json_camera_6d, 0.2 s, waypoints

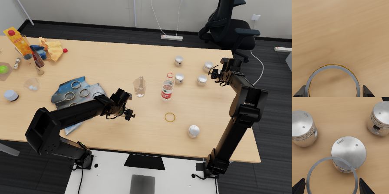R 457 -135 1025, 18 -21 96, 97 20 -14, 56. L -123 82 920, 16 17 97, 91 36 -21, 58. Camera 867, 1 -54 -84
{"right": {"position": [0.457, -0.135, 1.025], "rotation": [0.158, -0.957, -0.243, 0.971, 0.195, -0.136], "gripper": 0.056}, "left": {"position": [-0.123, 0.082, 0.920], "rotation": [0.382, -0.919, 0.100, 0.911, 0.356, -0.210], "gripper": 0.058}}

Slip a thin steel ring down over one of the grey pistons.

{"right": {"position": [0.471, -0.145, 1.032], "rotation": [0.189, -0.944, -0.272, 0.960, 0.236, -0.151], "gripper": 0.046}, "left": {"position": [-0.111, 0.079, 0.920], "rotation": [0.392, -0.916, 0.087, 0.903, 0.366, -0.224], "gripper": 0.045}}
